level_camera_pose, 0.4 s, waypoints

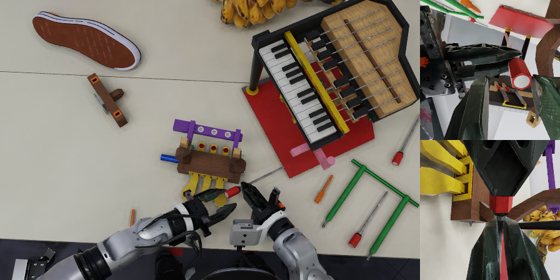R 72 849 174, -53 37 77, 7 -88 47, 4. L 36 834 148, 85 29 44, -51 25 82, 34. Camera 933, 0 95 31, 100 0 0
R518712294447537577507412547004 L509708287585529544449525582034

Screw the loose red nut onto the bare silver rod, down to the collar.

R518712293447537576506412547000 L509708288584529545454583532034
